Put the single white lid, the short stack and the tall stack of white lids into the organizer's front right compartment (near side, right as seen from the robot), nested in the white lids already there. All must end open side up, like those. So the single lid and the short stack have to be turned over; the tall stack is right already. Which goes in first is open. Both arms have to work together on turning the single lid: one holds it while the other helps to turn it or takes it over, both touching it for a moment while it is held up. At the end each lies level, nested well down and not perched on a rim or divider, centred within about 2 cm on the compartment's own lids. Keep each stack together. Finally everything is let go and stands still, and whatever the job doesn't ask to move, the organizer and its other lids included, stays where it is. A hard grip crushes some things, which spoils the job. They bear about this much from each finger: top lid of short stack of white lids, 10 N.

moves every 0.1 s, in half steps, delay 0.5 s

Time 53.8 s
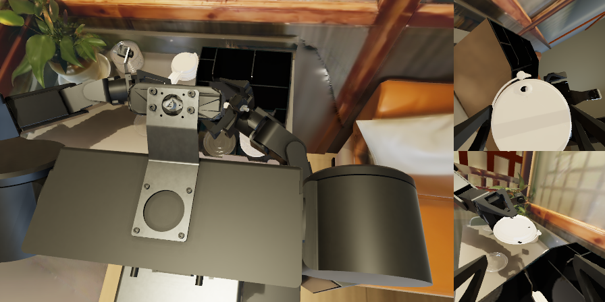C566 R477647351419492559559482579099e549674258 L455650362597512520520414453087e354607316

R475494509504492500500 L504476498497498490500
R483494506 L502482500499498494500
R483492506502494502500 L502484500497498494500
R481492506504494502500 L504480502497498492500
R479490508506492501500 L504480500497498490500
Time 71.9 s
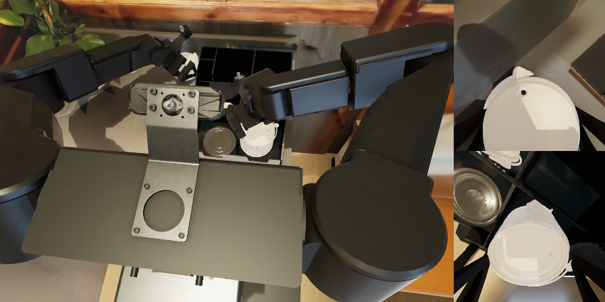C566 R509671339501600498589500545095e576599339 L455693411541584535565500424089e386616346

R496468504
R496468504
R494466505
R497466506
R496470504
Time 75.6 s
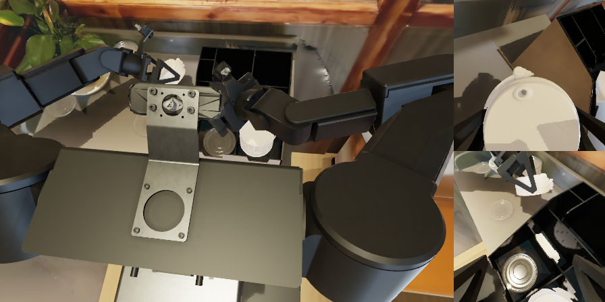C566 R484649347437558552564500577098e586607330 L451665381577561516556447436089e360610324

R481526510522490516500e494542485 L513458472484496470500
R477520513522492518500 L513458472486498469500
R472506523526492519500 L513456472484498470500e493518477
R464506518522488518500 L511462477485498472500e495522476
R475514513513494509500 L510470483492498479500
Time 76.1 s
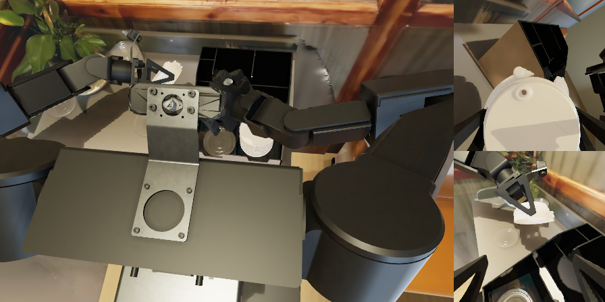C566 R477645349421529554554491584098e587613327 L452656371591540511539425447089e356610317

R483514514511498507500 L511474489494500485500
R481508508511496511500 L511470489494500483500
R479510508509496507500 L509474489496498484500
R481512506509496505500 L509478489494498487500
R487512506507498505500 L507480493495500491500
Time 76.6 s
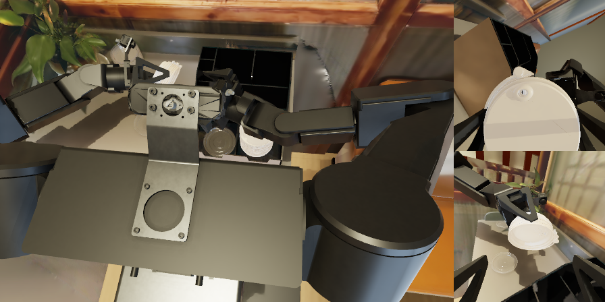C566 R470644352413502549547481586098e584619327 L455648364598518511520410460089e354613312

R489512505504498504500 L506478495497500490500e501514488
R486512502507496505500 L504478496497500488500e500518486
R484510504507496505500e485522496 L507480493496498486500
R486514504504498504500 L511480495499500490500
R494514503 L512480497499502492500
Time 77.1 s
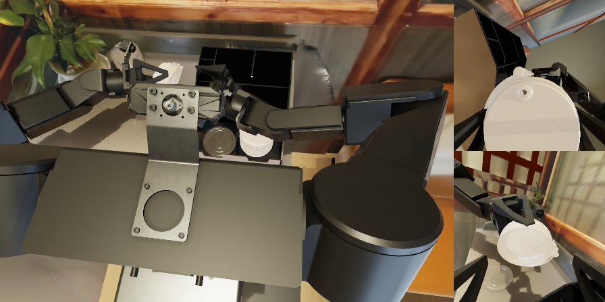C566 R466642355411490544546476586098e580621329 L456645361599508511511407466089e354614310

R498516498 L508484501
R498514496 L508486503
R498514496 L508486503
R498514496 L508486503
R498512496 L506490503
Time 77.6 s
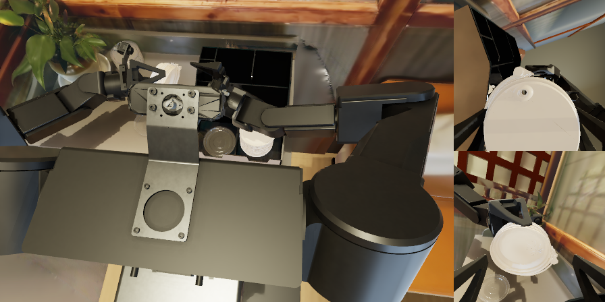C566 R463641356410483541544473585098e578623329 L456643360599503512507405468088e353616308

R498506498 L504492502
L502494502
hold
hold
hold
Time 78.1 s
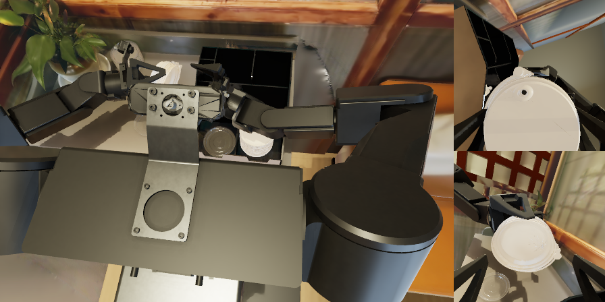C566 R463642356410483541544473585098e578624329 L456642360599501512505405468088e353616308

hold
R494498501
R488498503
R486496504
R489498505
R489498507
R491498507
R491496507
R493496509
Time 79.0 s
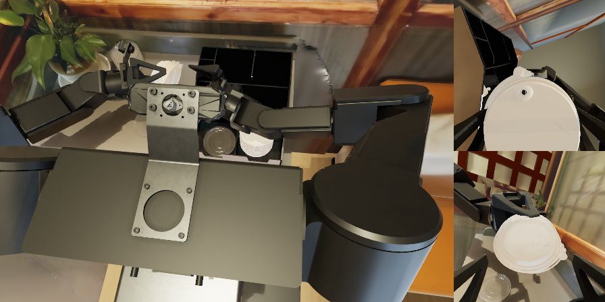C566 R462643356410483540544473586098e576625329 L457642360599501512504405469088e354617308

R495496509
R495494509
R497496508
R497494508
R497494508
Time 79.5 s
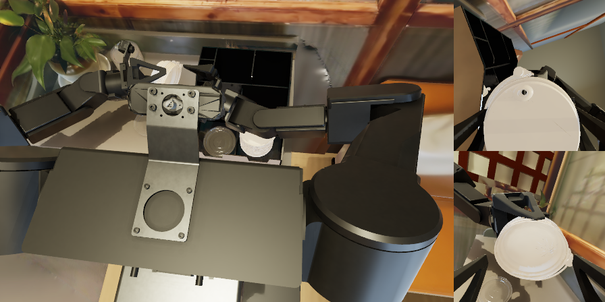C566 R459643356410483540543473586098e574625331 L457642360599501512504405469088e354617308

R495494509
R495494509
R493492511
R495492511
R493492511
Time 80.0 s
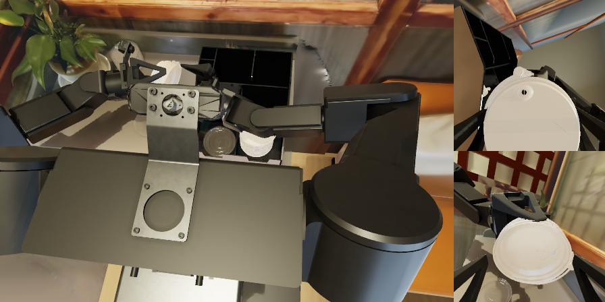C566 R457643356410483540543473586098e572626331 L457642360599501512504405469088e354617308

R497492510
R501494510
R503494510
R503494510
R503492508
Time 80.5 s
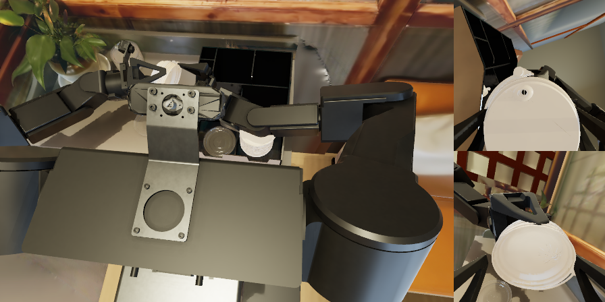C566 R455642357410483540543472586098e571626332 L457642360599501512504405469088e354617308

R503492508
R503494506
R502496504
R502496504
R502496502
R502496502
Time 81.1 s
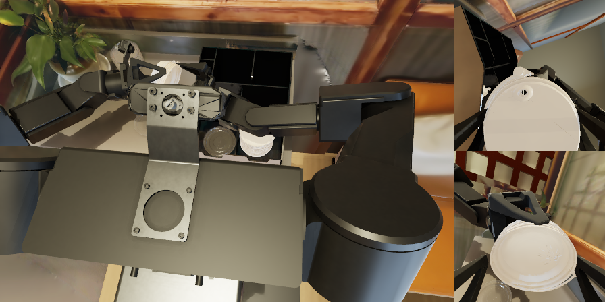C566 R455642357410483540543473586098e570626332 L457642360599501512504405469088e354617308

R500496502
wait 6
R500498500500500498495
R500498500500500498495
R500498498500500500494
R500500498500500500494
R500500498500500500494
R500500498500500500494
R500502498500500500494
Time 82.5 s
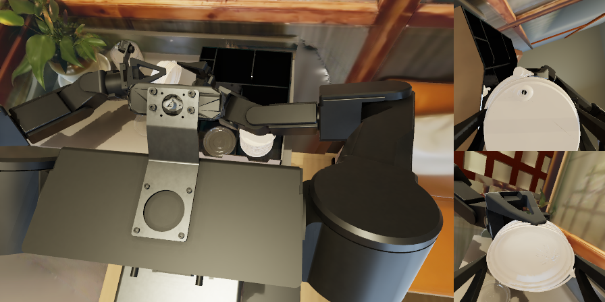C566 R455642358410484541544473586095e570626332 L457642360599501512504405469088e354617308

R500502498500500500495
R500502498500500500495
R500500498500500500507
hold
hold
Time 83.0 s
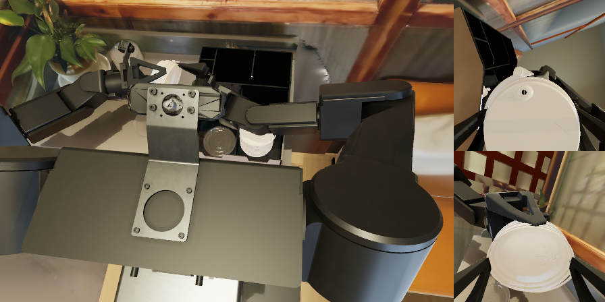C566 R455642358410483541544473586088e570626333 L457641360599500512504405468088e354617309

hold
L500500500500500500512
L500500498500500500512
L500500500500498500508
hold
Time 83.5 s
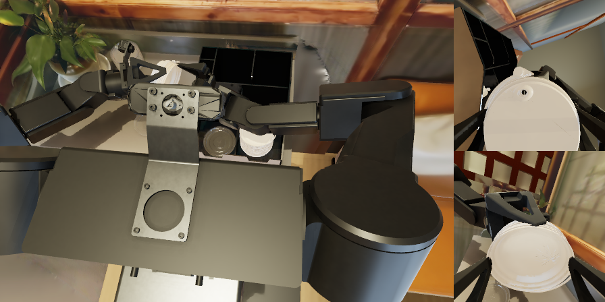C566 R455642358410483541544473586087e570626333 L457641360599500512504405468088e354617309

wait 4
R525504489493502495500 L487498506
R552508476489506489500 L475494511
R567502466480508486500 L464494520
R562504463474510481500 L455494527
R550492458474510481500 L453498529e493510473
R543482457474508483500e543482473 L455496529e499538456
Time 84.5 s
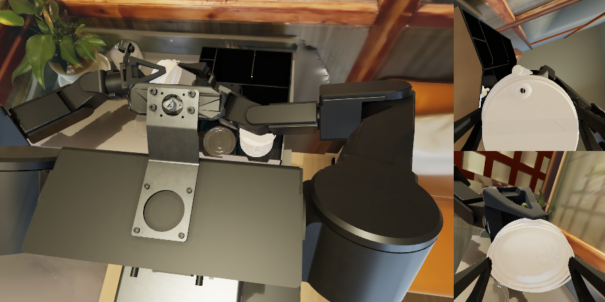C566 R455642358410484541544473585087e572625332 L457641360599500511503405468099e353616308

R544480461474508483500e541480475 L459496527
R547478469474512485500 L466496524
R544478465476512485500 L467494526e513546470
R545472469478510484500 L466496524e513542474
R545474469478510484500 L482500516
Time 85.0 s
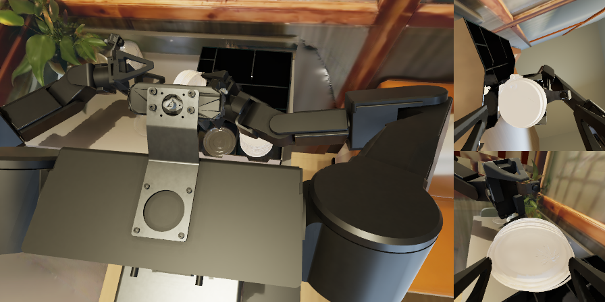C566 R470646352415510551549482585087e583622326 L449638362600501509504406467099e352616305

R545474475480512484500 L489504511
R543476469476510483500 L494506505
R543474473478510482500e519480488 L494506505e517534486
R543474475480510484500e517484488 L494506505e520544482
R545480475478514484500 L500498504
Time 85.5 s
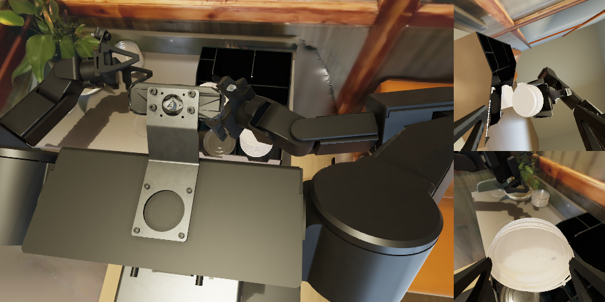C566 R482646345426540555557494582087e591617322 L442636366599500510503406467099e354626297

R545486469476512483500
R541476473480510484500 L496502500e517532486
R545478475478512482500 L496504500e522542483
R545480475478512482500e511534471 L502492504501500494500
R540482481480514484500
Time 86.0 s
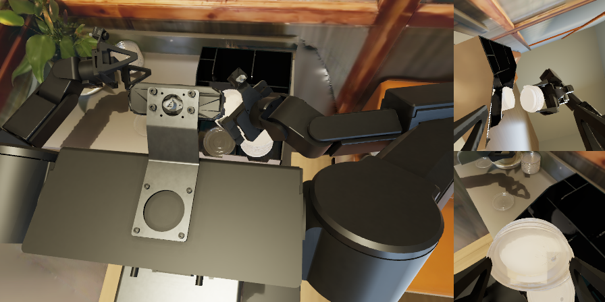C566 R495646338444566550567501574087e595612320 L442637367599498511502406467099e356631294

R539502469472514485500 Le523534485
R528498485478512484500 Le528544481
R521504488478512484500 L500492502
R512510497477508478500e464412571 L500504496
R504518504477508476500e455428566 L496502498e524532485
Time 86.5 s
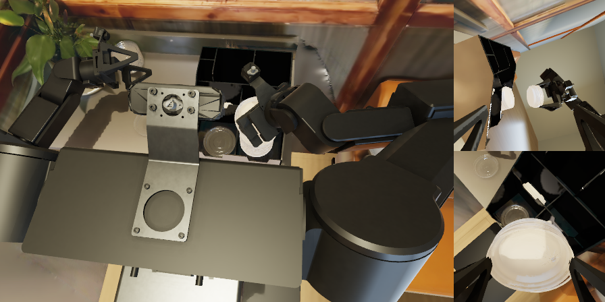C566 R508644331465586537576503565087e596609320 L442637367599498511502405467099e358636293

R499512510490504485500 L496502498e530540482
R497512510491504489500 L504490502501498494500
R500516504487506487500e475474527 L502502498
R497514512491506489500e471468529 Le525528489
R498508516495504489500 Le529534489
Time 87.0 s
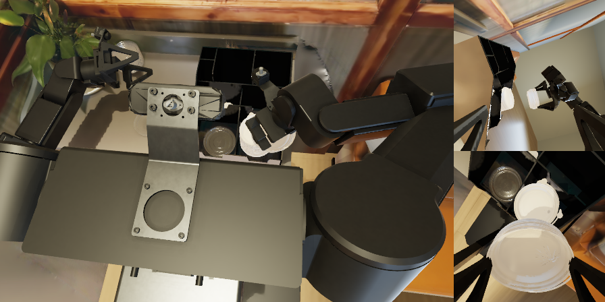C566 R515647325484597516584505554087e594604324 L442638367599500510503405468099e362641291

R501508510495504492500 L504488500501498494500
R499510508493504493500 L502500496
R498512504489506491500e476474521
R497510506491504491500e474468523 Le521522494
R498496518503500494500 Le519520494
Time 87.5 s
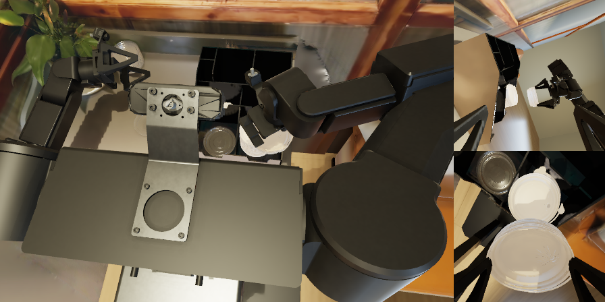C566 R515650326493600506587503550087e587598332 L441638368599500511504405468099e365646289

R499498512 L504494502
R500500504
R498498504
R498498504
R499498506
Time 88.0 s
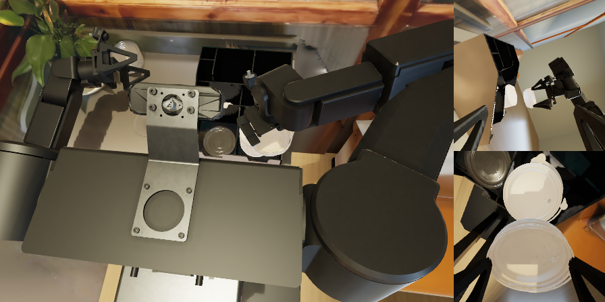C566 R514653326500600498588501547087e583594335 L441638367599500511504405468099e368649288

R500498504
hold
hold
hold
hold
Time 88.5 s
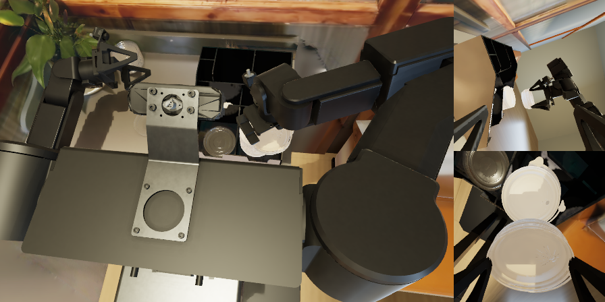C566 R514653327501600498589500546087e582594336 L441637367599499511503405468099e369650288

R496500504
R495502511
R493504513
R493506513
R491506513e493478507
R491506511e491474507
R496498517
R493504513
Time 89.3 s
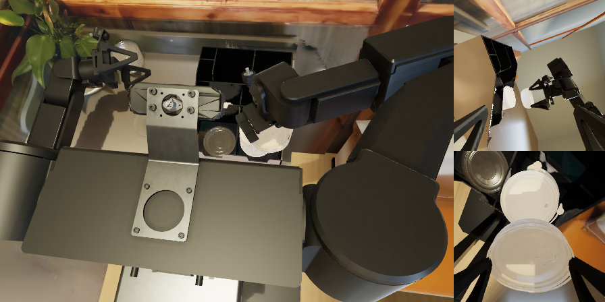C566 R514654328501600499589500546087e582593336 L441638367599499511503405468099e370651288

R495506511
R493506509
R493508509e492488505
R493508509e492488505
R496504515
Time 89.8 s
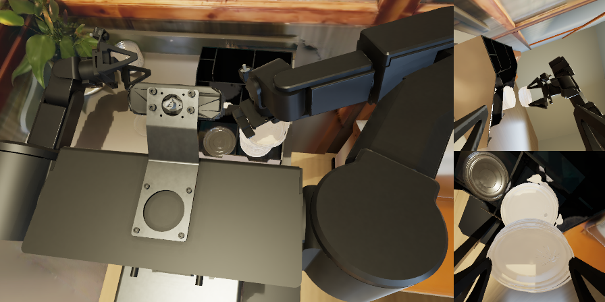C566 R512655332501600500589500546087e580590338 L441638367599499511503405468099e370651288

R494504517
R495504509
R495504507
R495506509
R493510511
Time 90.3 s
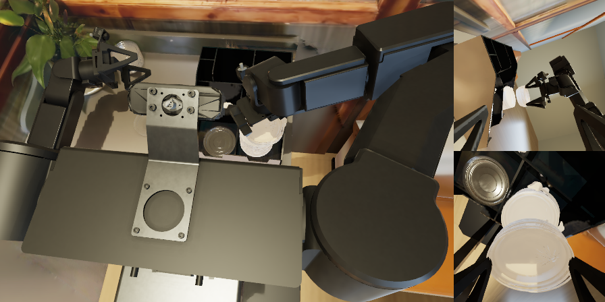C566 R511657334501600499589500546087e578589339 L441638367599499511503405468099e370651288

R493512511
R493512507
R496508502
R496512500
R496516500
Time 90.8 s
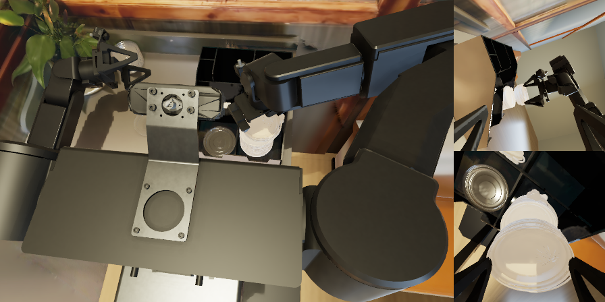C566 R510658337501600499589500546087e578589339 L441638367599499511503405468099e370651288

R496520498e496506502
R497522494
R501522488494500501500
R499520490
R502524486
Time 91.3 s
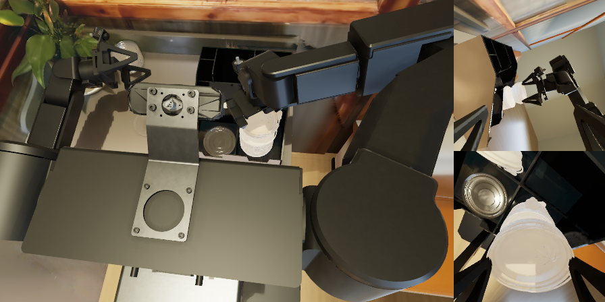C566 R509659340501600501589499546087e577589340 L441638367599499511503405468099e370651288

R503524488
R503524492
R503524490
R503518490
R501512490
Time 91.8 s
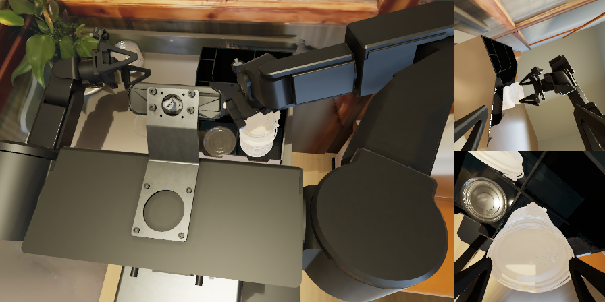C566 R508661341500600502589499546087e576590340 L441638367599499511503405468099e370651288

R503510490
R503510490
R501510490
R501510490
R501508492
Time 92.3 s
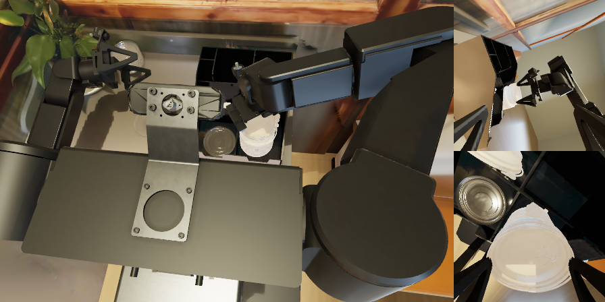C566 R508664341500600501589499546087e576592340 L441638367599499511503405468099e370651288

R502502496
hold
hold
R500500500500500500514
R500500500500500500510
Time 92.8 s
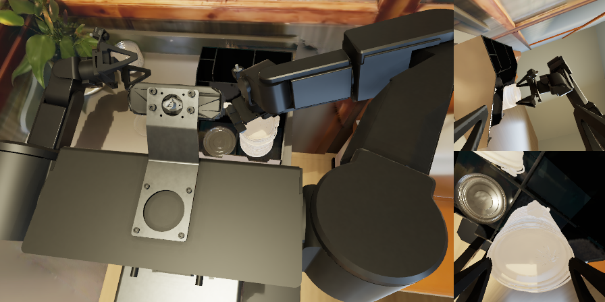C566 R508665340500600500589500546087e576593340 L441638367599499511503405468099e370651288

R500500500500500500506
hold
hold
hold
R500480500
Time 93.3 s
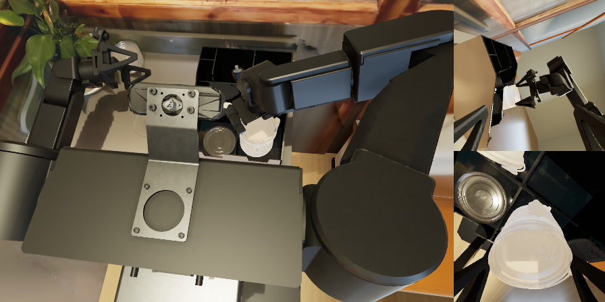C566 R508666340500600500589500546094e576594340 L441638367599499511503405468099e370651288

R500462500
R502448496
R503434492
R510442479504498504500
R515454474
R513464470
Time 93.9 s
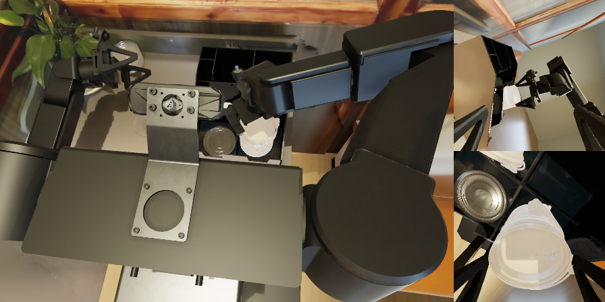C566 R508665339501600499589500546097e576593340 L441638367599499511503405468099e370651288

R510466479
R506470485
R505472489
R505474491
R505474491
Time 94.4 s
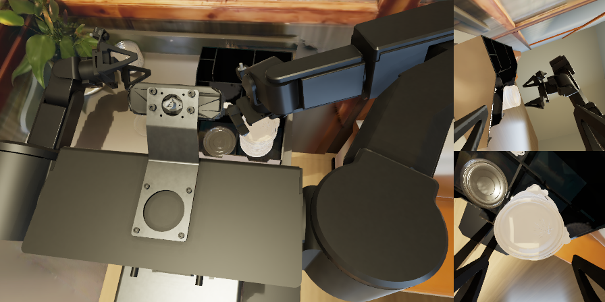C566 R511657334501600499589500546097e578589339 L441638367599499511503405468099e370651288

R507474491
R505474493
R505476493e506472497
R504478498e504474498
R501478506506498501500
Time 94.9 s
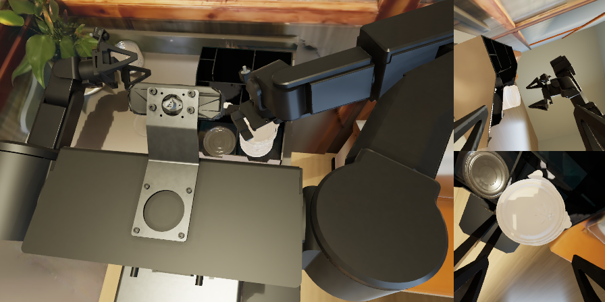C566 R513655330501600499589500546097e579588338 L441638367599499511503405468099e370651288

R501484506
R501484506
R501484506
R501484506
R500488504
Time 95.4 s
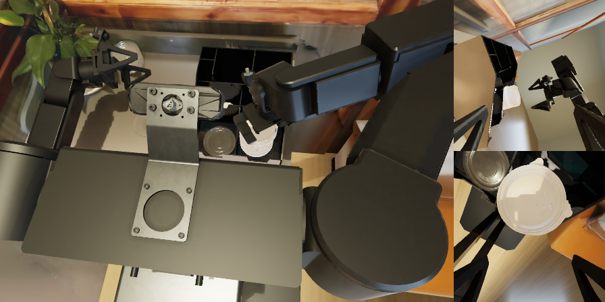C566 R514653327501600497589501546097e580586338 L441638367599499511503405468099e370651288

R498492502
R498494502
R498496502
hold
hold
hold
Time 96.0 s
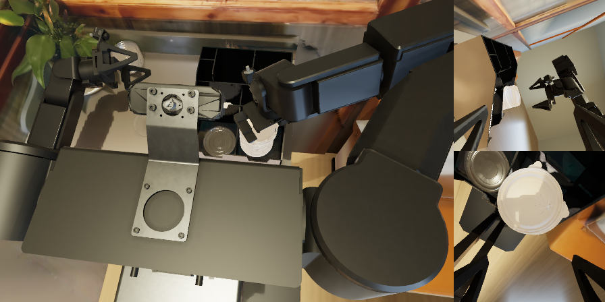C566 R514652328500600499588500547097e581585338 L441638367599499511503405468099e370651288

hold
hold
hold
hold
hold
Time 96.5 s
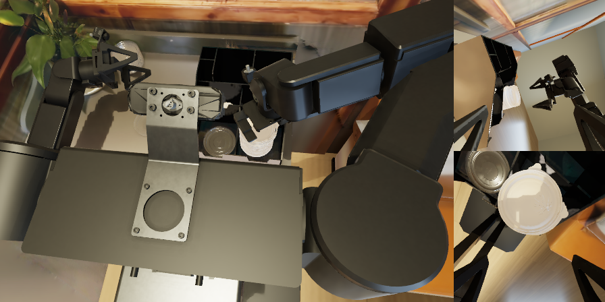C566 R514651328500600499588500547097e581584338 L441638367599499511503405468099e370651288

hold
hold
hold
hold
hold
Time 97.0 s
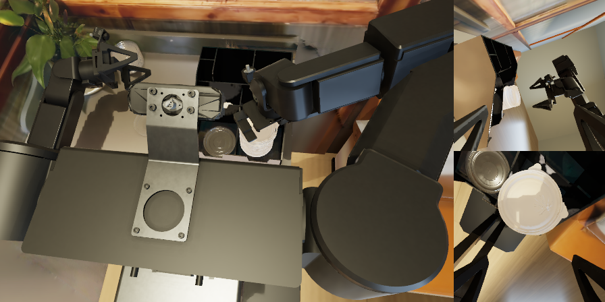C566 R514651328500600499588500547097e581584338 L441638367599499511503405468099e370651288

done
